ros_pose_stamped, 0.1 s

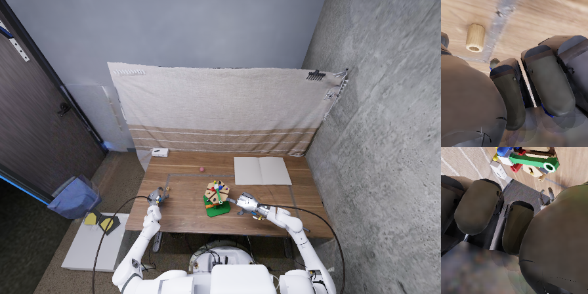R 419 -33 278, 23 48 -85, -65 -57 -50, 92, tips -25 -114 238, -28 -219 239, 4 -138 136, 28 -137 128, 36 -151 114. L 613 470 66, 39 -31 -87, 63 78 1, 56, tips -61 137 223, -59 202 224, -24 140 124, -1 144 121, 16 150 113. Camera -42 73 1317, 67 -2 -74, -2 -100 1
right_pose: {position: {x: 0.4185, y: -0.0335, z: 0.2782}, orientation: {x: -0.887, y: 0.371, z: -0.015, w: 0.274}}
right_gripper: {position: 0.0921}
right_thumb: {thumb_x: -0.0248, thumb_y: -0.1142, thumb_z: 0.2383}
right_index: {index_x: -0.0281, index_y: -0.2193, index_z: 0.2386}
right_middle: {middle_x: 0.0037, middle_y: -0.1382, middle_z: 0.1361}
right_ring: {ring_x: 0.0282, ring_y: -0.1369, ring_z: 0.1277}
right_little: {little_x: 0.0363, little_y: -0.1508, little_z: 0.1141}
left_pose: {position: {x: 0.6127, y: 0.4696, z: 0.0656}, orientation: {x: 0.325, y: 0.910, z: -0.083, w: 0.244}}
left_gripper: {position: 0.0557}
left_thumb: {thumb_x: -0.0607, thumb_y: 0.1367, thumb_z: 0.2231}
left_index: {index_x: -0.0593, index_y: 0.2023, index_z: 0.2239}
left_middle: {middle_x: -0.0242, middle_y: 0.1401, middle_z: 0.1244}
left_ring: {ring_x: -0.0008, ring_y: 0.1442, ring_z: 0.1214}
left_little: {little_x: 0.0160, little_y: 0.1504, little_z: 0.1132}

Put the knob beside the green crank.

right_pose: {position: {x: 0.4188, y: -0.0338, z: 0.2780}, orientation: {x: -0.887, y: 0.371, z: -0.015, w: 0.274}}
right_gripper: {position: 0.0940}
right_thumb: {thumb_x: -0.0248, thumb_y: -0.1145, thumb_z: 0.2384}
right_index: {index_x: -0.0279, index_y: -0.2189, index_z: 0.2386}
right_middle: {middle_x: 0.0036, middle_y: -0.1383, middle_z: 0.1359}
right_ring: {ring_x: 0.0283, ring_y: -0.1368, ring_z: 0.1279}
right_little: {little_x: 0.0363, little_y: -0.1509, little_z: 0.1140}
left_pose: {position: {x: 0.6141, y: 0.4691, z: 0.0649}, orientation: {x: 0.325, y: 0.910, z: -0.084, w: 0.244}}
left_gripper: {position: 0.0560}
left_thumb: {thumb_x: -0.0607, thumb_y: 0.1368, thumb_z: 0.2231}
